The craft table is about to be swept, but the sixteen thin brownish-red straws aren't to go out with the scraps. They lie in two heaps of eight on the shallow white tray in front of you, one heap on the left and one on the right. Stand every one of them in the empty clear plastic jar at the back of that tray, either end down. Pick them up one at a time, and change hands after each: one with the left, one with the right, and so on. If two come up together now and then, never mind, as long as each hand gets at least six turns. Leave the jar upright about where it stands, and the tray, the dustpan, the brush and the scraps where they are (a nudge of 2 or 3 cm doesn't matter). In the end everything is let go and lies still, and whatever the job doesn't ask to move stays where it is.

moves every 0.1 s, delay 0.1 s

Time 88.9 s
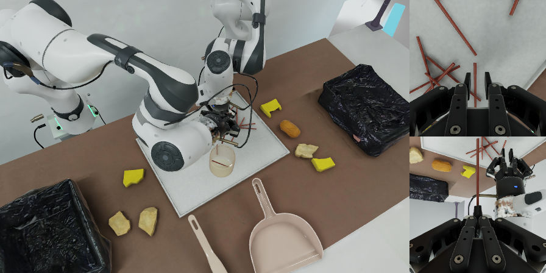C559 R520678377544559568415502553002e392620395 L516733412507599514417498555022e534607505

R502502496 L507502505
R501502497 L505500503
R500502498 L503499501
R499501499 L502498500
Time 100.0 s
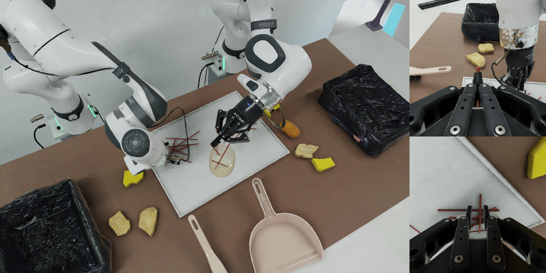C559 R467733367509594533403501526022e380610409 L506681352430549449441499580001e537610497

hold
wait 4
R498504498 L502509500501500497499
R496508496 L504517501503500495499
R496511496 L506529502504500494499
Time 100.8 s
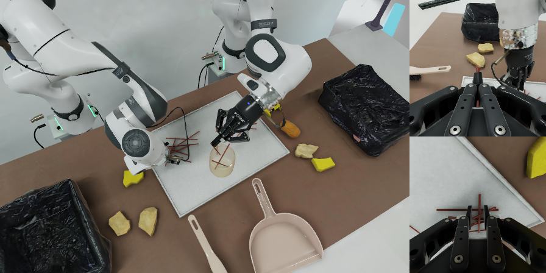C559 R467733367509594533403500526022e380610409 L507681352430550449440499580001e538610497

R496514497 L508538503504500493499
R498514497 L509545502504500493499
R499513497 L510549501503501494499
R499511497 L509548499502501495499
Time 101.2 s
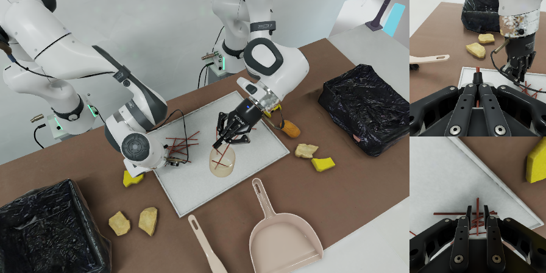C559 R466736367509593535403499525022e381611407 L509691355433554450440499580001e537610496

R499509497 L509543497501501496499
R499507497 L508533494
R499506497 L508527493
R499506497 L507523493
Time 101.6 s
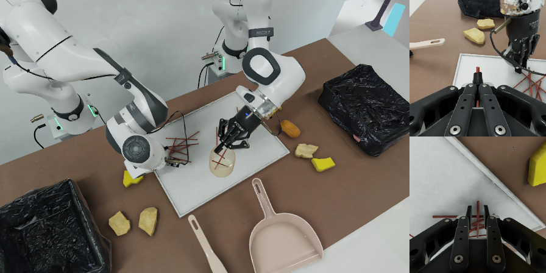C559 R466737367509593535403499525022e382611406 L510701357434557451440499580001e537611493

R499506497 L507521493
R498506499 L506518493
R498505500 L505517493
R498503501 L505516492
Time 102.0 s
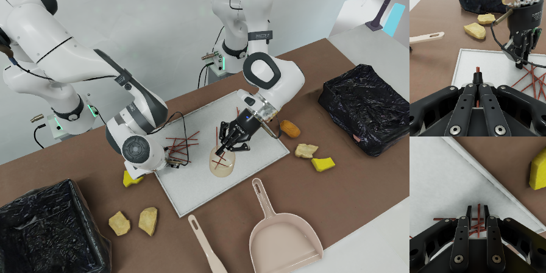C559 R466738366509594534403500526022e382611406 L511704357434557451440499580001e536612492

R499502501 L504516492
L504514492
L504513492
R499502501 L503512493
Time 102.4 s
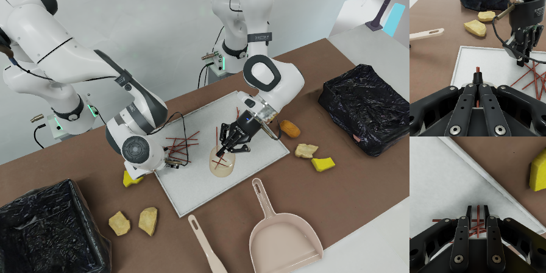C559 R466739366509594534403500526022e382611406 L512707357434557451440500580001e536612491

R499502501 L503510493
R499503501 L503509493
R499503501 L503508492
R499503501 L502507492
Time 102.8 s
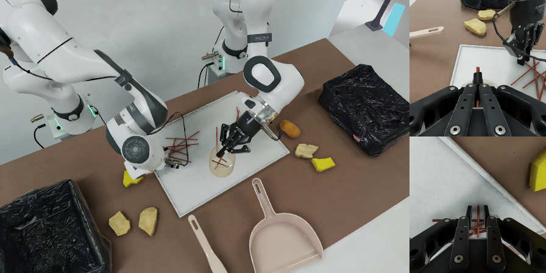C559 R466739366509594534403500526022e382611406 L512708357434557451440500580001e536613490

R499503501 L501507492
R499503501 L500504492
R499503501 L499501493
R499503501 L499498494
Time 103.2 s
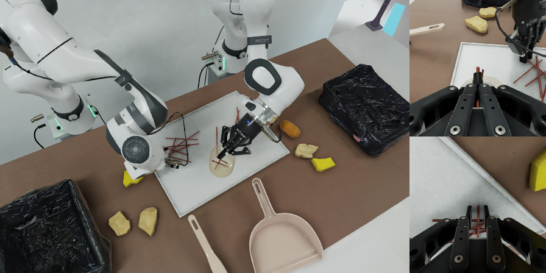C559 R466739366509594534403500526022e382611406 L513710356434557451440500580001e536613489

R499503501 L499498497
R499503501 L500498499
R499503501
R499503501
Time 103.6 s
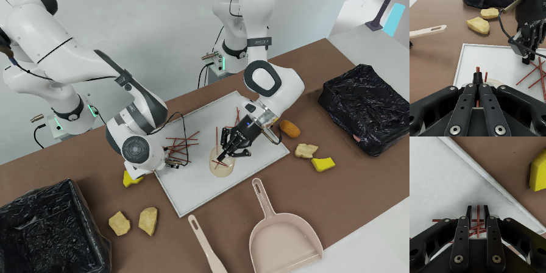C559 R466739366509594534403500526022e382611406 L513710355434557451440500580001e536614488

R499503501
R499503501
R499503501
R499503501
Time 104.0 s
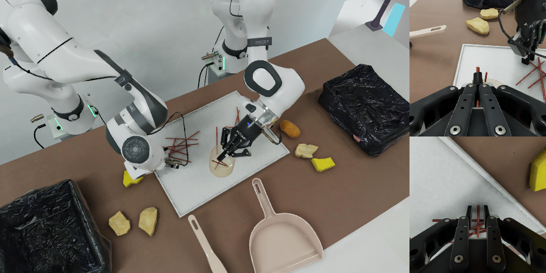C559 R466739366509594534403500526022e382611406 L513710355434557451440500580001e536614488

R499503501
R499503500499500501478
R499503501499500501478
R499503501499500501478
